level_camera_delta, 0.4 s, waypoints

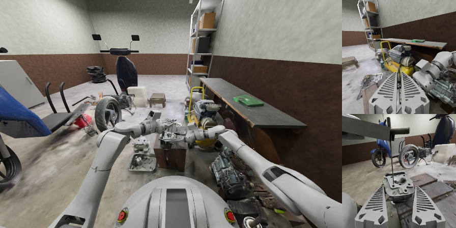R 18 562 533, -88 40 26, 35 15 93, 103. L 9 411 532, 64 35 68, 73 0 -69, 12. Base. Camera 663, 0 54 84, 100 0 0

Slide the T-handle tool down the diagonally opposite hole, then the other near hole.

R500500500500500500493 L500505499500500500488 B500500500
